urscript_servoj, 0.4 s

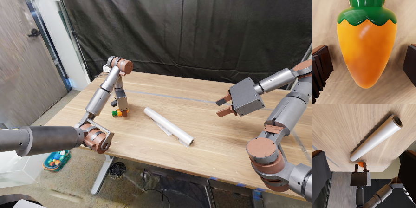R joints -32 114 143 -85 -13 126 77, 665 -130 177, 0 67 -74, -100 1 0, 64. L joints -136 -96 93 -78 0 123 -144, 694 346 26, 0 0 -100, 81 59 0, 68. Torso joints 504. Base. Head 14 40. Camera 146 20 592, 74 18 -65, 24 -97 0
servoj([-0.5601, 1.9917, 2.5034, -1.4896, -0.2257, 2.1922, 1.3378]) # right
rq_move(30) # right
servoj([-2.3712, -1.6673, 1.6230, -1.3549, -0.0031, 2.1447, -2.5210]) # left
rq_move(13) # left
set_torso([0.504])
set_base([0.000, 0.000, 0.0000])
set_head([0.2476, 0.6971])

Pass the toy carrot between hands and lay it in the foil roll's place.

rq_move(33) # right
rq_move(73) # left
set_base([0.000, 0.000, 0.0002])
